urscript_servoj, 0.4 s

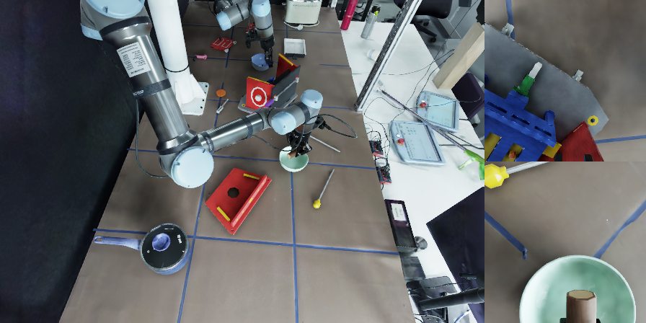R joints 57 -65 86 -83 126 1, 600 -416 100, -1 -1 -100, 66 -75 0, 26. L joints -32 -139 -102 -71 -97 -243, 475 75 205, 24 9 -97, 6 99 11, 22. Camera 404 -1125 1024, -3 57 -82, 100 7 1
servoj([0.9984, -1.1399, 1.4966, -1.4474, 2.1931, 0.0095]) # right
rq_move(179) # right
servoj([-0.5569, -2.4226, -1.7861, -1.2381, -1.6971, -4.2485]) # left
rq_move(190) # left

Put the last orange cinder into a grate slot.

rq_move(255) # right
servoj([-0.5346, -2.4142, -1.8141, -1.1027, -1.6442, -4.4490]) # left
rq_move(191) # left
